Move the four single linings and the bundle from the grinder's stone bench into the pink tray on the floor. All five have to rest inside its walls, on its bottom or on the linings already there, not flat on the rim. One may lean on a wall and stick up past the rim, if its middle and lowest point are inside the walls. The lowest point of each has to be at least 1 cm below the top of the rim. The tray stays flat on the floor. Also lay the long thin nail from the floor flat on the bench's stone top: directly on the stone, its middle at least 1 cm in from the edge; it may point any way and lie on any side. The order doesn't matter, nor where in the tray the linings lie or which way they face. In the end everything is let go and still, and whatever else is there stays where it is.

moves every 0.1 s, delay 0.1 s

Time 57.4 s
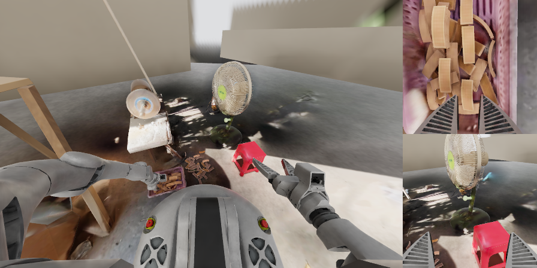C542 R576610323502535594600502497119e549565165 L415733345493598521522522405034e415569298 E500542

L495460461496499498500
L493474448494500498500
L491487439493501498500e468485472
L492493438492500497500e472491471
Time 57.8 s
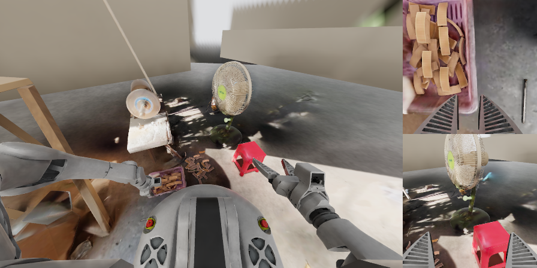C542 R576610323502535594600502497119e549565165 L414719327496599514521515403034e399555292 E500542

L491506433491500497500
L492513438492500498500
L497524457494500498500
L499532474496501498500
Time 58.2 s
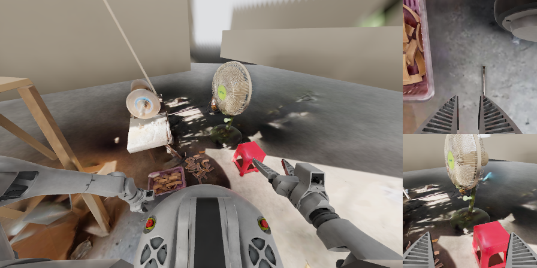C542 R576610323502535594600502497119e549565165 L410722304499600503522503402034e393555284 E500542

L502531486
L504526493
L504514497
L503505498
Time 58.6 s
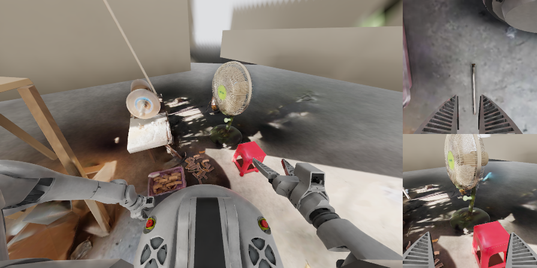C542 R576610323502535594600502497119e549565165 L410732299500600501521501402034e397562286 E500542

L502501500
L502501500
L502501500
L502501501
hold
Le498501496
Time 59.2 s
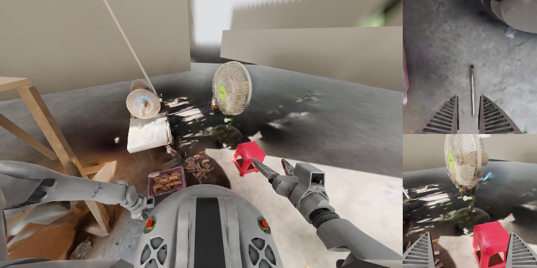C542 R576610323502535594600502497119e549565165 L410733299500600501521501402034e397563286 E500542

Le497501496
L497501493
L498500498
L494513499501498500540
